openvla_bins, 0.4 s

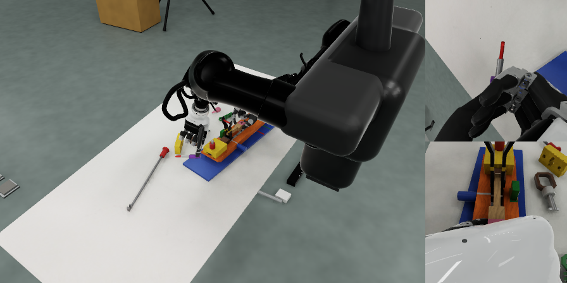R 102 -55 1280, -46 88 -5, -80 -40 44, 21, tips -36 126 220, -31 162 204, -40 120 158, -60 125 150, -80 130 142. L -51 47 1085, 5 99 8, -4 -8 100, 19, tips 36 127 221, 32 163 207, 41 123 159, 61 128 151, 82 134 144. Camera 841, 0 -76 -65

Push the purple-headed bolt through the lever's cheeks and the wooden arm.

128 128 128 128 128 128 0 128 128 128 128 128 128 128 128 128 128 128 128 128 128 128 143 126 128 132 135 135 0 128 128 128 128 128 128 128 128 128 128 128 128 128 128 128
